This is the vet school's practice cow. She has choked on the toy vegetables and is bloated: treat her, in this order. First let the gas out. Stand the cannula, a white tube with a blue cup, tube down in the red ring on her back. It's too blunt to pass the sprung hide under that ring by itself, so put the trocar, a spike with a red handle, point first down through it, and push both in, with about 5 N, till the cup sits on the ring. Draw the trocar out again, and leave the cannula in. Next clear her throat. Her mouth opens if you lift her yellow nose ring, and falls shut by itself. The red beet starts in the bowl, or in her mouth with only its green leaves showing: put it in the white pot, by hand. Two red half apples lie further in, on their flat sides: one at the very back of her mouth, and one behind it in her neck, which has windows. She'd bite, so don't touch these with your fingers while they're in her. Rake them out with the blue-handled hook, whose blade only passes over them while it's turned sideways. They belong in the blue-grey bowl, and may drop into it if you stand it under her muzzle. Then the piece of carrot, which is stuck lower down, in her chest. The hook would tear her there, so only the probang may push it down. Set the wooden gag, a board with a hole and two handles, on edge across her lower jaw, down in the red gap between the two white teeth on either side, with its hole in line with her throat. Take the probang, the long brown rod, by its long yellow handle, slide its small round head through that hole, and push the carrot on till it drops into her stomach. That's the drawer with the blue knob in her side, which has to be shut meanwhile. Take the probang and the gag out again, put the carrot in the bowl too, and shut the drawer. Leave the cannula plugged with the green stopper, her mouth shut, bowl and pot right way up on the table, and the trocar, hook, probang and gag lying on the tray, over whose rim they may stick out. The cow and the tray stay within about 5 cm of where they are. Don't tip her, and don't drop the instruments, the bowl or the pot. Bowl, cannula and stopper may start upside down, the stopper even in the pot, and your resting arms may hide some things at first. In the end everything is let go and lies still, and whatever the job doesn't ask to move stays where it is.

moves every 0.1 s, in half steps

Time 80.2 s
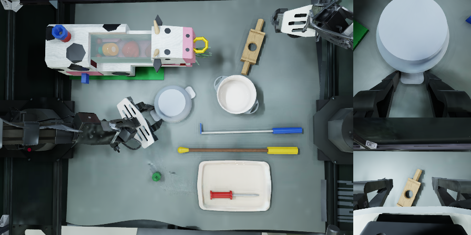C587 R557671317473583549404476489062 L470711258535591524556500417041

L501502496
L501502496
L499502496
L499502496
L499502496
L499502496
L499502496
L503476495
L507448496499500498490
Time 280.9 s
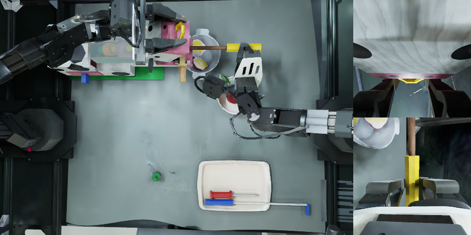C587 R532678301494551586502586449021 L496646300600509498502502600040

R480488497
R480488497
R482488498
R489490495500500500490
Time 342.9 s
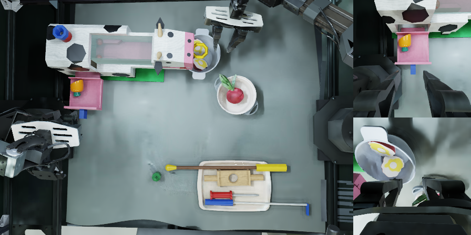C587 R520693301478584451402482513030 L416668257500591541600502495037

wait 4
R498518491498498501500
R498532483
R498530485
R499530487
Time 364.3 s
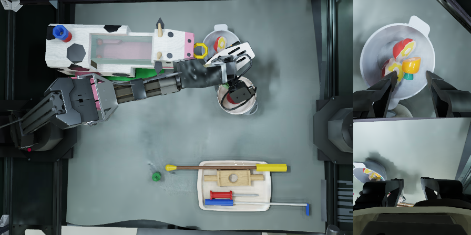C587 R567679336480584449402483511026 L526700302523589540582461541048

L511464499500498492500
L509464498500498492500
L511464499500498492500
L513462499500500490500
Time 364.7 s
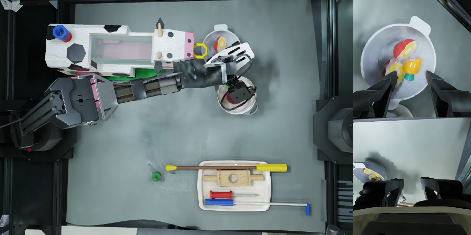C587 R567679336480584449402483511026 L525700302522589540582461541048

L513462499500500490500
L512462501502498490500
L510462500502498492500
L511462499502498492500
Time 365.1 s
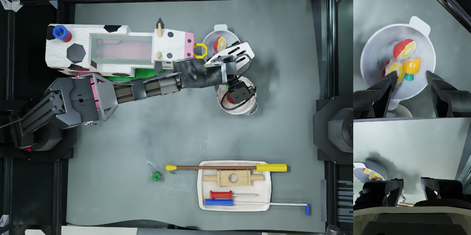C587 R567679336480584449402483511026 L525700302522589540582461541048

L511462499500500490500
L513462499500500490500
L513462499500500490500
L510462500502500492500
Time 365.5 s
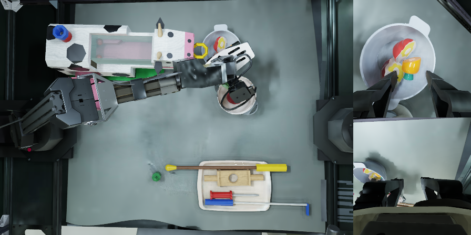C587 R567679336480584449402483511026 L525700302523589540582461541048

L510462500502500492500
L510462500502498492500
L511462499500498492500
L513462499500500490500
L513462499500500490500
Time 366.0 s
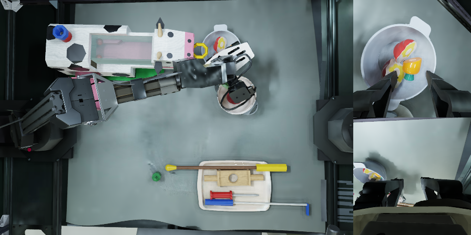C587 R567679336480584449402483511026 L525701302522589540582461541048

L513460499502500490500
L510462500502500492500
L511462499502500490500
L508438492500500490500
L504418484500500492500
L499392479500500492508
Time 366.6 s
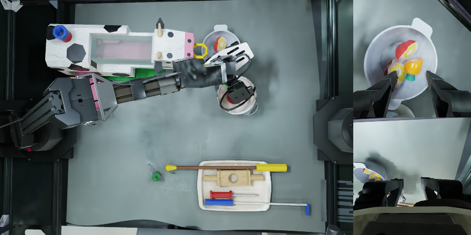C587 R567679336480584449402483511026 L524699302520590539583463542049

L502372476503500488508
L500374459503502488505
L494386449504502491500
L479400435505504495500
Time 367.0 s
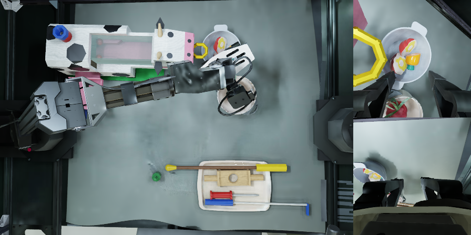C587 R567679336480584449402483511026 L521688297519590540584464541055

L464414431505506497500
L458422436505506497500
L448428444504506499500
L438438450504506501500
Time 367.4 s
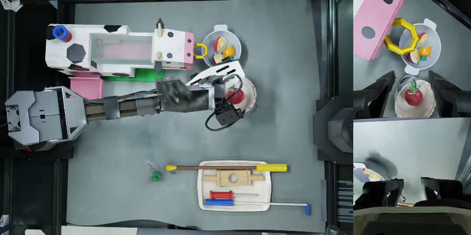C587 R567679336480584449402483511026 L512683287516590541587468537055

L432442450506506501500
L455448464504504499500
L453452466504506499500
L442458467504506501500
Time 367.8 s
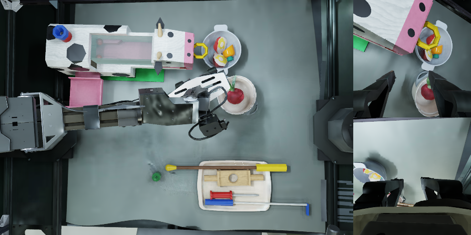C587 R567679336480584449402483511026 L502680281512590542590472533055

L429456462504508501500
L452460469502506499500
L450464469502506499500
L439466470504508499500
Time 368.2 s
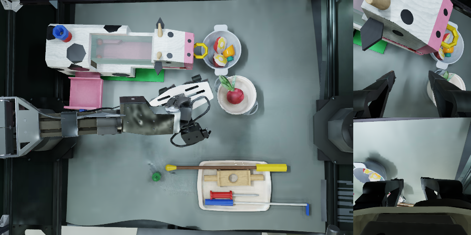C587 R567679336480584449402483511026 L491678277509590543593476529055

L426466465506510501500
L450470471504508499500
L447474474504506501500
L436476474504506501500
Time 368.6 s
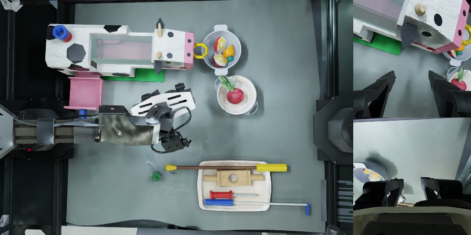C587 R567679336480584449402483511026 L480677273507589545595480524055

L423476469503508503500
L447476474502508499500
L446480476502508500500
L436482476503508503500
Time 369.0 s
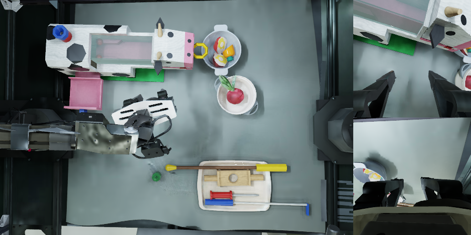C587 R567679336480584449402483511026 L469676269505588546597484520055

L424482473503510503500
L446486478504508501500
L443488480504508501500
L433490479503508503500
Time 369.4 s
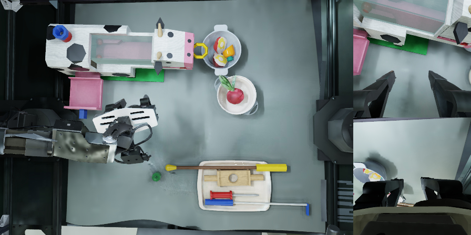C587 R567679336480584449402483511026 L458675266504588548598487515055

L422490472503510505500
L446492478501506502500
L445496480501506502500
L435498480503508503500
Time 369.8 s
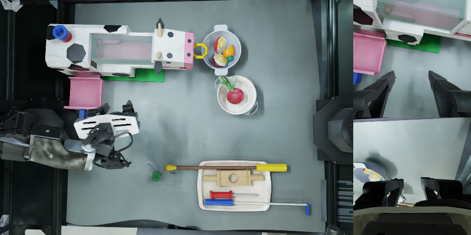C587 R567679336480584449402483511026 L447675263503587549599491510055

L422500474503510505500
L441500481501508502500
L440504483501508504500
L432510483501508504500
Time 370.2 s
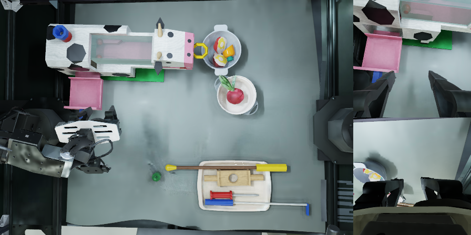C587 R567679336480584449402483511026 L435676260502586550600495505055

L422512481502510507500
L444510484501508504500
L445520488501508504500
L441530489501506504500
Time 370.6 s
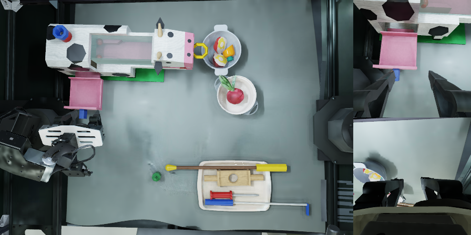C587 R567679336480584449402483511026 L425678258502586551600498500055

L439534487502508507500
L456538493503506505500
L474540498
L484538500500502502500
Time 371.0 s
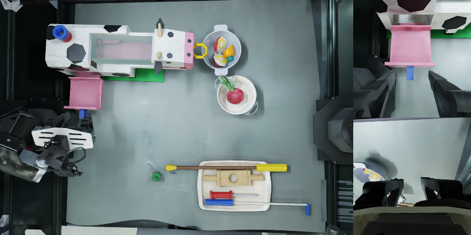C587 R567679336480584449402483511026 L418685257501586552600501497055

L489530501
L494526500
L498522501
L499522504
